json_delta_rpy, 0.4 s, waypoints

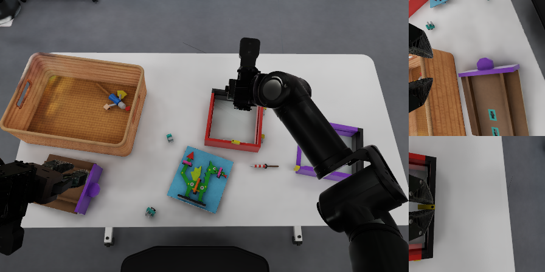R 637 -119 63, 49 -4 -87, -9 -100 0, 8. L 347 297 161, 47 -16 -87, 34 94 0, 31. Camera 146 -6 872, 39 -1 -92, 2 -100 2

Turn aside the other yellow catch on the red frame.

{"right": {"position": {"x": 0.5, "y": 0.8, "z": 1.0}, "rotation": {"roll": 0.0, "pitch": -0.1, "yaw": 6.1}, "grip": 0.00}, "left": {"position": {"x": 0.0, "y": -0.2, "z": -0.1}, "rotation": {"roll": 0.0, "pitch": -0.1, "yaw": 0.0}}}
